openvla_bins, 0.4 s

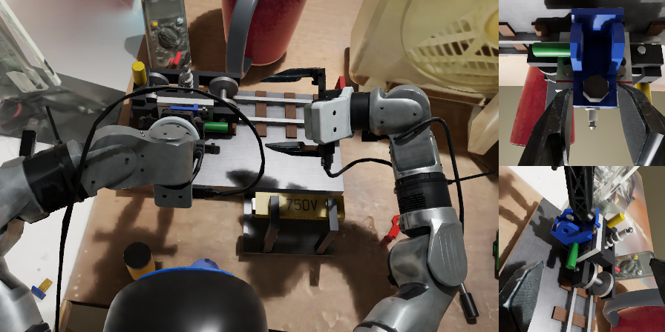R 28 -70 655, -94 -1 33, -7 -97 -24, 81. L -91 -57 679, -3 -27 96, -100 -6 -5, 30. Camera 716, 9 -46 -88

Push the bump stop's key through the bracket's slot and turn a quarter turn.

128 128 128 128 128 128 255 128 126 134 128 128 128 99
